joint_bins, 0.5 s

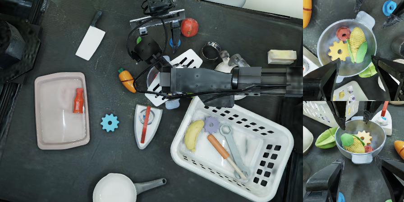R joints 34 39 3 -69 82 134, -82 -2 60, 83 41 -37, 44 -90 -2, 53. L joints 6 19 4 -17 66 44, -7 38 83, -27 -4 -96, -82 53 21, 53. Camera 171 14 753, -16 -3 -99, -23 97 1

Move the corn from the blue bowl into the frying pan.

128 128 128 128 128 128 221 128 128 128 128 128 128 226
